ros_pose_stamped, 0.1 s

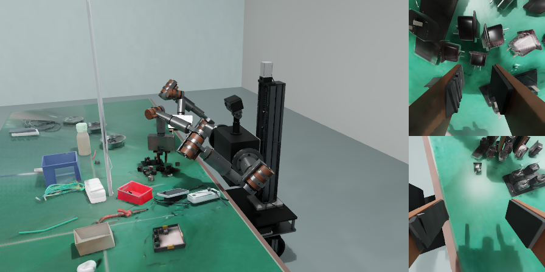R 398 -86 107, 20 55 -81, 95 -31 2, 72. L 537 60 54, 0 0 -100, 93 -38 0, 32. Base. Camera 872 1880 864, -29 -89 -34, -95 30 0
right_pose: {position: {x: 0.3984, y: -0.0862, z: 0.1071}, orientation: {x: -0.769, y: -0.560, z: -0.255, w: 0.175}}
right_gripper: {position: 0.0718}
left_pose: {position: {x: 0.5372, y: 0.0604, z: 0.0538}, orientation: {x: 0.830, y: 0.558, z: -0.001, w: 0.000}}
left_gripper: {position: 0.0320}
base: {forward: 0.0000, left: 0.0000, turn_left: 0.000}

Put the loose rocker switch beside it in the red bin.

left_pose: {position: {x: 0.5375, y: 0.0606, z: 0.0483}, orientation: {x: 0.831, y: 0.557, z: -0.001, w: 0.000}}
left_gripper: {position: 0.0306}
